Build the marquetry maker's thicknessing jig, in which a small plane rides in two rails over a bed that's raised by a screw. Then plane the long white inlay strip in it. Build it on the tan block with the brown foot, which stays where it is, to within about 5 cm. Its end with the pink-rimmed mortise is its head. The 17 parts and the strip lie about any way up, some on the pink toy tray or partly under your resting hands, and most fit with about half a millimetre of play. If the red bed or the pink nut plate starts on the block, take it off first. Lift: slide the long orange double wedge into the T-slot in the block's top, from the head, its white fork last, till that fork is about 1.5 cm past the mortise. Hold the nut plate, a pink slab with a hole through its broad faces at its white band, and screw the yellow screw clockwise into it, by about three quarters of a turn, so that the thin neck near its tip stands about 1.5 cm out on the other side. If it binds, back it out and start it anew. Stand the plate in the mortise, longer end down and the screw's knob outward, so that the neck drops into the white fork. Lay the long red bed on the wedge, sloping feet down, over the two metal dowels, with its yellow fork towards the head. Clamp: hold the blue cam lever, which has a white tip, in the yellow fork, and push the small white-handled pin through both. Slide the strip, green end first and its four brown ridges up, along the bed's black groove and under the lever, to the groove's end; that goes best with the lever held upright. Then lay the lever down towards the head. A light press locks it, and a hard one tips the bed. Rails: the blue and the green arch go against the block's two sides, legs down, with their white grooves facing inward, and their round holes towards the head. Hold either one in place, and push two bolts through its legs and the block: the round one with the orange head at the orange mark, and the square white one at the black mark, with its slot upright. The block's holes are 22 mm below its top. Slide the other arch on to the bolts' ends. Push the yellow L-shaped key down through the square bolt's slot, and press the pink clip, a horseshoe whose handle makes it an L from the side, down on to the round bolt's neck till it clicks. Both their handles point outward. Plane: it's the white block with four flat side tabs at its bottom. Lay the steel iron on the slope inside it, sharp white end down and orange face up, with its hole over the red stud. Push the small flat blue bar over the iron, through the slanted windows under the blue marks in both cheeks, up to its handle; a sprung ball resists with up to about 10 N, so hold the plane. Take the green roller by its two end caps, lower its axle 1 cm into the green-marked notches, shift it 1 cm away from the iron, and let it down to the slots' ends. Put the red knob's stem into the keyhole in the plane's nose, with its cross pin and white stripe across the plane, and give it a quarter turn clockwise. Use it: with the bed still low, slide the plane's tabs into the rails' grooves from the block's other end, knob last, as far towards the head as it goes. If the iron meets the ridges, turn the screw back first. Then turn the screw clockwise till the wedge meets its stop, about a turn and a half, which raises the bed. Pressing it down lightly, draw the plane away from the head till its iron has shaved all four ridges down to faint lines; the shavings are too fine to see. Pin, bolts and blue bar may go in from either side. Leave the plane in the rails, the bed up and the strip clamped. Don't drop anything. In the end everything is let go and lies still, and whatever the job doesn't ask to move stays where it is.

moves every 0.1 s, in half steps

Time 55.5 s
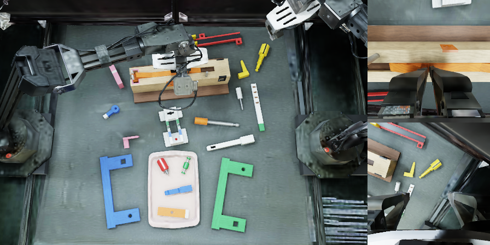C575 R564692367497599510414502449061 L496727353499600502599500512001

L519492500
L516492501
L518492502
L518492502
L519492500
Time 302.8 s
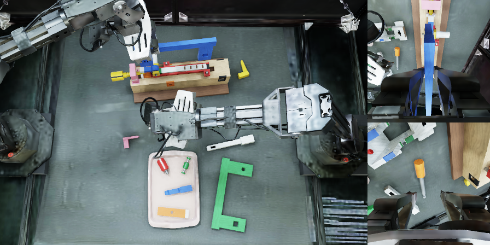C575 R512725315548584527486537408037 L482687350526597503514499401012

R496536514460500492500 L513504494504506498490
R495524511473502495500 L499504497
R495520511476502497500 L498504499
R494518506475498499500 L497504501
R494518506474498500500 L497502501
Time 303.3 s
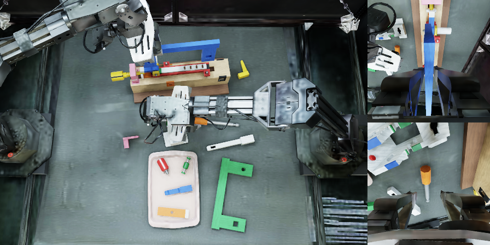C575 R510731316551585512489520403037 L483688349527596503513499401012

R495516509478500501500 L497502501
R492512509477500502500
R491512506476500501500
R489512507475500503500
R493510507480500502500
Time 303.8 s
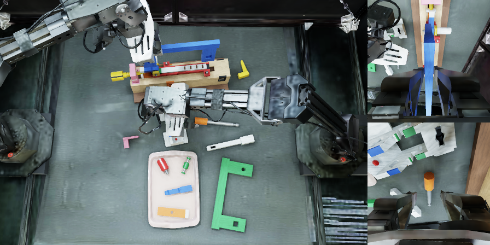C575 R509734317551586500490506401037 L483688349527596503512500401012

R499504506487500502500
R500500504492500502500
R501500503494500501500
R500500504
R500500504
R500500504
R500498504
R500498504
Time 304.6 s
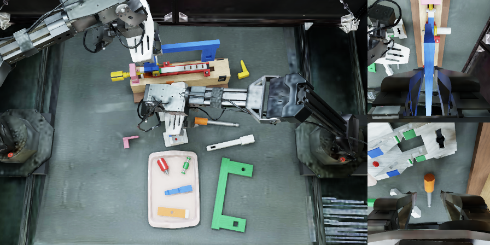C575 R508734317551586498491503400037 L483688349527596503512500401012

R501498503
R500498504
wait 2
R503514502
R508526502
R511534502
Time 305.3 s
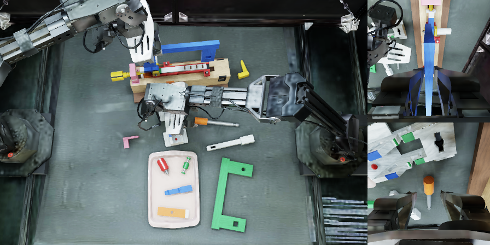C575 R508736318549587497490502400037 L483688349526596503512500401012

R512528500
R510524499
R510522499
R512522500
R512522500
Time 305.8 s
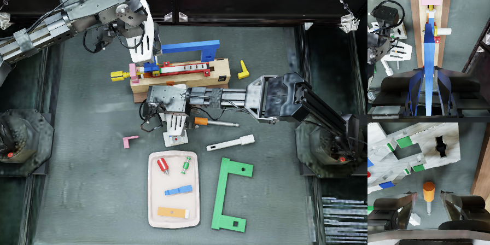C575 R509741318549587497491502400037 L483688349526596503512500401012

R512522500
R510520499
R509514501
R509510501
R509508501
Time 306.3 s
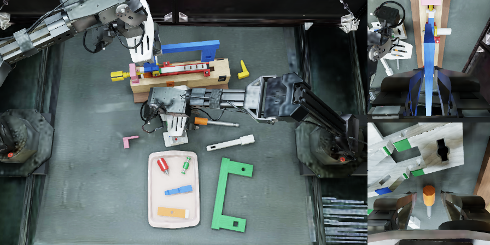C575 R510743317549587497491502400037 L483688349526596503512500401012

R507504500
R507504500
R506504501
R507504500
R507504500
R507504500
R507504500
R507504500
R507504500
R507504500
R507504500
R507504500
R507504500
R507504500
R507504500
R507504500
R507504500
R507504500
R507504500
R507504500
R506504501
R503502502
hold
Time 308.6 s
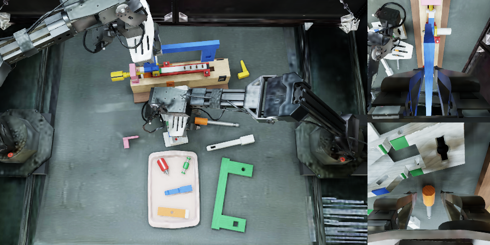C575 R510743318550587497490502400037 L483688349526596503512500401012

hold
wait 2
R500500500500500500463
R501500498500500500463
R501500498500500500477
R501500498500500500481
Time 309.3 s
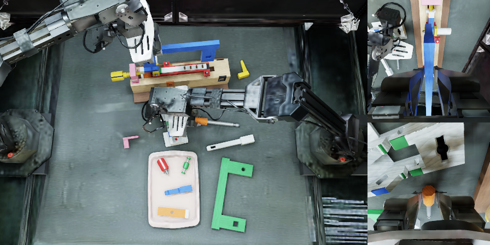C575 R511743318550587497490502400019 L483688349526596503512500401012

R500500500500500500481
R500500500500500500481
R501478498
R501456498
R498444496500486504490
R487438494501472510490
R482446491502460513490
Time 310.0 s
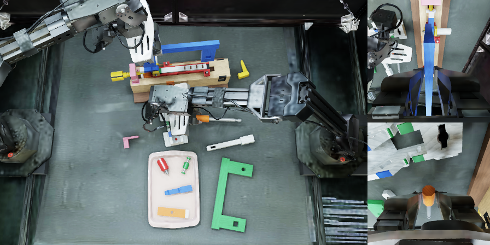C575 R511738318550586500500501400019 L483688349526596503512500401012

R484460483503454511490
R484468481503454511490
R483470482503454511490
R482470484504454509490
R481470486504454509490
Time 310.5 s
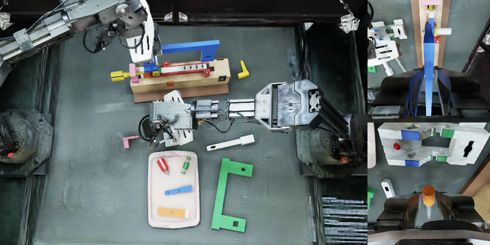C575 R509735316544588517534501406019 L483688349526596503512500401012

R480472483504454509490
R480472483504454509490
R478472482505452508490 L515512488
R478474482505454508490 L531526477
R480476483504458505490 L542542455500506500490
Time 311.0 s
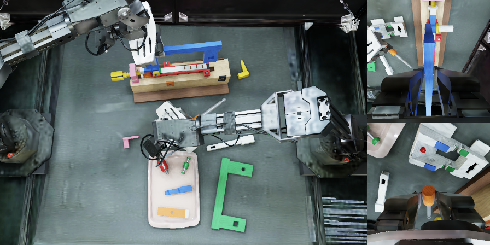C575 R505733313534589531564503423019 L486689347528596503512500401012

R481476481504462505490 L547556442498508503490
R483476485503468507490 L543556442500508504490
R483478482503468507490 L538570458
R482478484504468505490 L535582474501500503490
R482480484502468504490 L530592486
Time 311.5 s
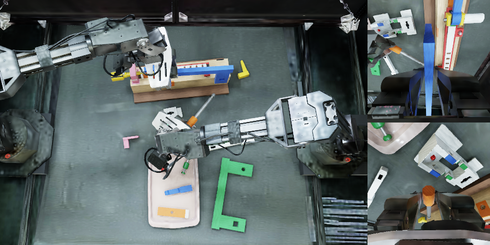C575 R503732311525588540581504441019 L494701338527596503508501400012

R488480485502478504490 L519564493
R486480484502478504490 L514566499498498503490
R483480482504472505490 L512578503498496503490
R482480480504470505490 L512580507498494503490
R481480477505464503490 L506572509499494502490
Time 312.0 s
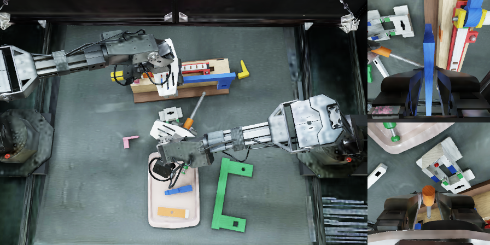C575 R500731309518587545591504458019 L497714338527596503510501401012

R480480476503460502490 L504564509
R484480481503470502490 L500548507
R483480478505468503490 L500530504
R480480476506462501490 L498520503
R481482477503470502490 L496516502
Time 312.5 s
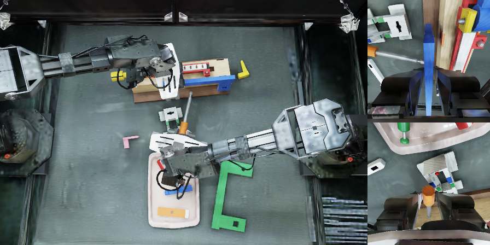C575 R497731305508586550598502482019 L498720339527596504511501401012

R484484476503474502490 L498512503
R485482479505474503490 L498514503
R486482477503472502490 L498514503
R487482480502478504490 L498514503
R487482480502478504490 L498512503
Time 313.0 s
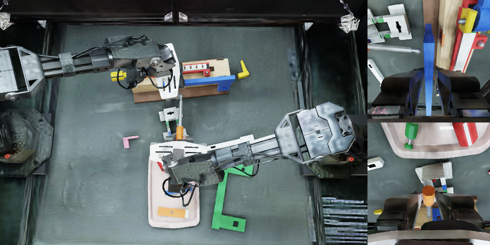C575 R496731302500585553600500499019 L498720339527596504511501401012

R487482480503478502490 L498512503
R488484478503476502490 L498508503
R490484482502482504490 L498506503
R492482486502490504490 L499504502
R494482491501496506490
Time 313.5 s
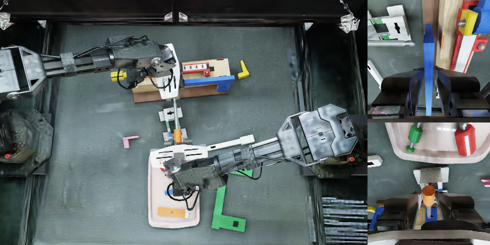C575 R494731300496584554600499509019 L498721339527596504511501401012

R495482492
R494482491
R494482491
R494482491
R494482491
R494482491
R495486492
R496490495
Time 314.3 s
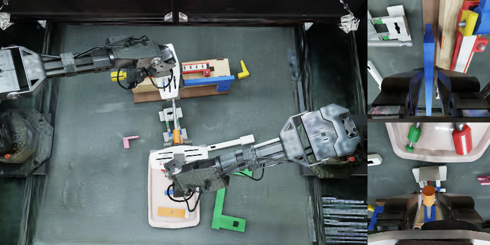C575 R494729299494584554599501511019 L498721339526596503511500401012

R499496497
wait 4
L499500506
L498500511499498502490
L499500513
L499496516
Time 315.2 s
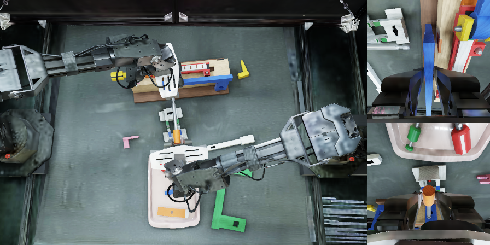C575 R494729299493584554599501511019 L497722341525597503513500401012

L504490517
L504490517
L505492510
L506492506
L506492501
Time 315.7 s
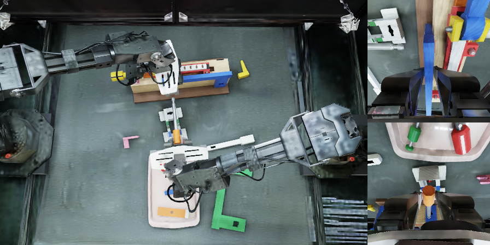C575 R494729299493584554599501511019 L496722343525597503513500401012

L506492501
L506490501
L506490501
L506490501
L506490501
L506490501
L506492501
L504494500
L502496501
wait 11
L500498500
L501496498
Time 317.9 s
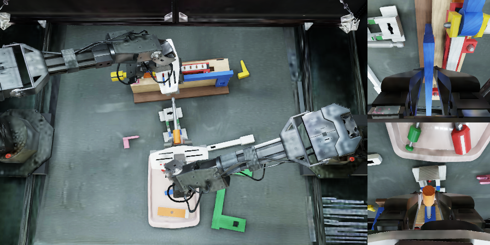C575 R494729299493584554599501511019 L497721343525597503513500401012

L501496498
hold
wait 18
R496506510
R496514518
R497512520
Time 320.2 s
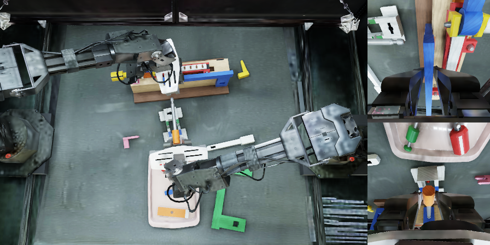C575 R493729299492584554599502512019 L497721343525597503513500401012

R500516523
R500520526500500496490
R500522526
R501518522
R502520523
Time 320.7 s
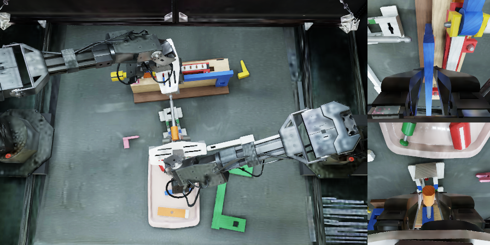C575 R492730302491584553599503512019 L497721343525597503513500401012

R504522521
R503524525
R505524526503502495490
R504522521
R505520515
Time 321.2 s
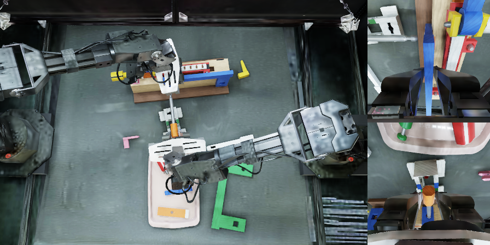C575 R492731305491584554599503512019 L497721343525597503513500401012

R504518512
R506518513
R507518511
R504516512
R504516512
R504516512
R504516512
R504516512
R504516512
R504516512
R504512509
R501508506
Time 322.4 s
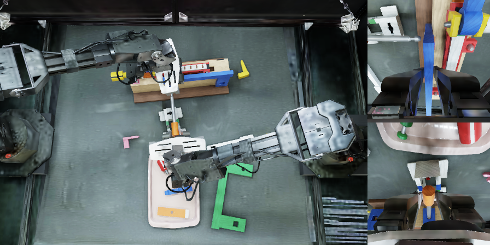C575 R492733306493584554599501511019 L497721343525597503513500401012

R502504501
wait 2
R501502503
R500502507
R500502512
R501502514
R501502510
R501502503
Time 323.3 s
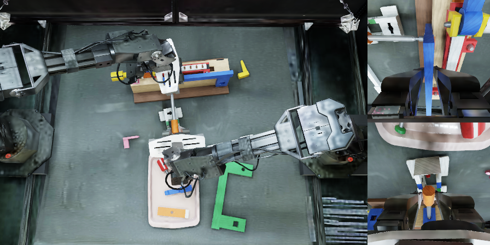C575 R492733308493584554599501511019 L497721343525597503513500401012

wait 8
R500500504
R500500507
R500502507
R501500510
R499500509
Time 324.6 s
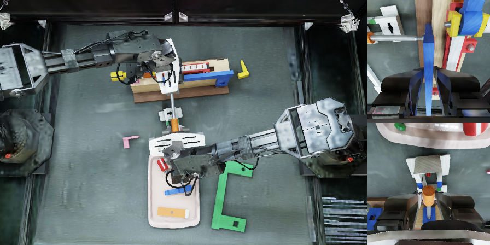C575 R492733309493584554599501511019 L497721343525597503513500401012

R499500509
R501500510
R500500512
R499500513
R501500514
R499500516
